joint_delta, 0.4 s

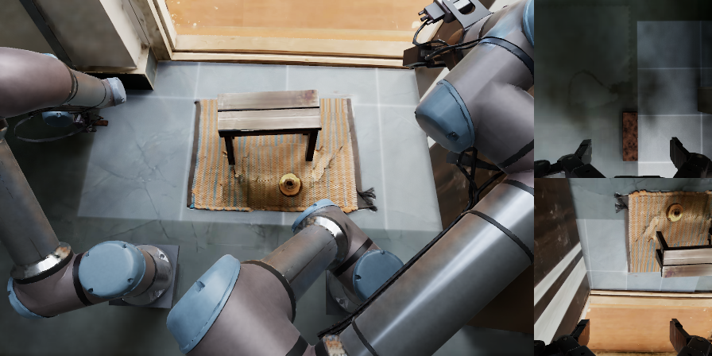R joints 45 -127 110 -95 -70 -41, 376 -341 613, 49 -1 -87, 0 100 -2, 87. L joints 107 -43 104 -152 -90 108, 533 585 35, 0 0 -100, 100 0 0, 87. Camera -49 -50 1170, 32 2 -95, 4 -100 0

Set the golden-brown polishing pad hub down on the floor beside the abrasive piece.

L501479505517500501501
